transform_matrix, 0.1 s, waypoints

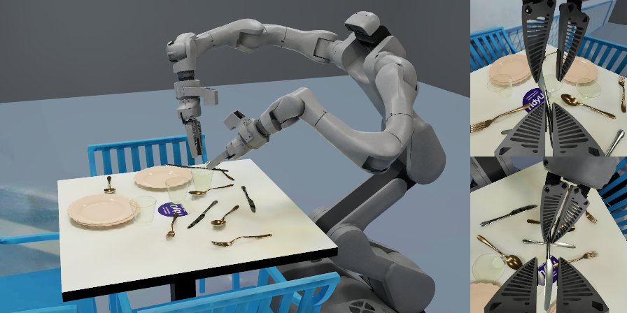R 587 -46 205, -5 25 -97, 56 81 18, 38. L 549 -5 167, 50 -57 -65, -75 -66 0, 10. Camera 1053 1629 822, -32 -88 -34, -94 34 0
right matrix: -0.827 0.560 -0.048 0.587 0.534 0.809 0.246 -0.046 0.177 0.178 -0.968 0.205; gripper: 0.038
left matrix: 0.429 -0.753 0.499 0.549 -0.491 -0.658 -0.571 -0.005 0.758 0.000 -0.652 0.167; gripper: 0.010

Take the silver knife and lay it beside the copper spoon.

right matrix: -0.826 0.562 -0.044 0.587 0.537 0.808 0.244 -0.044 0.172 0.178 -0.969 0.195
left matrix: 0.429 -0.753 0.498 0.548 -0.489 -0.658 -0.573 -0.006 0.759 0.002 -0.651 0.168; gripper: 0.000
